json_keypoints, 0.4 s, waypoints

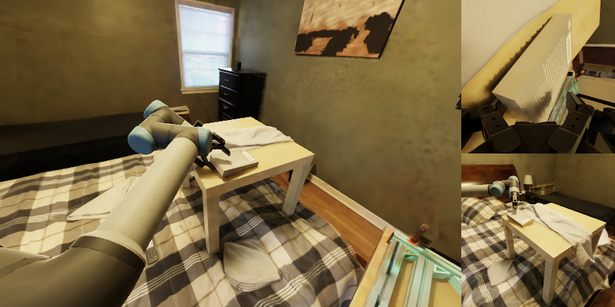R 434 -586 431, -52 -58 -62, -38 -49 78, 76. Camera -2 -247 793, 64 -57 -51, -64 -77 5
{"arm": {"points": [496.6, -516.0, 506.0, 452.3, -562.3, 393.8, 415.6, -609.4, 468.5]}}

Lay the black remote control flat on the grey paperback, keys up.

{"arm": {"points": [497.8, -450.6, 525.0, 472.4, -475.6, 399.8, 423.6, -537.3, 462.5]}}
